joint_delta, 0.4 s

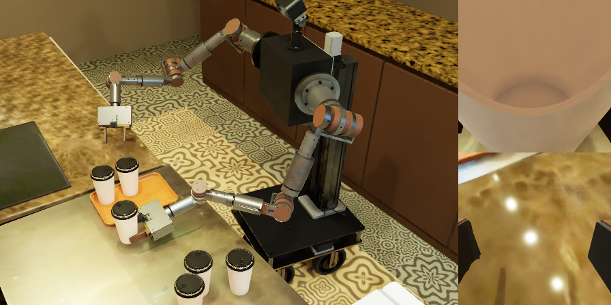R joints -42 68 88 -52 60 85 -69, 807 -233 94, 23 66 -71, 95 -32 1, 72. L joints -112 -82 114 -81 -133 -45 113, 879 336 60, 97 10 -20, 11 -99 2, 68. Torso joints 465. Base. Camera 1064 1733 1338, -31 -77 -56, -93 37 0

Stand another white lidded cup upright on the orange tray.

R500500500500500500500501 L430463631578463581496497 B500500498
